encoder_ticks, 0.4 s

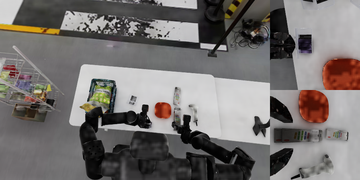R joints -8 -72 57 -121 -87 8 -47, 321 -295 91, 50 -3 -86, -4 -100 0, 72. L joints -53 27 -93 -96 133 16 61, 278 -35 66, -2 -21 -98, -7 -97 21, 0. Camera 36 59 1457, 37 2 -93, 8 -100 1
1952,1226,2693,671,1054,2139,1509,72,1442,2351,986,952,3558,2231,2747,0

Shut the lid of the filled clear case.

1952,1226,2693,671,1054,2139,1509,72,1425,2301,978,1083,3556,2283,2685,0
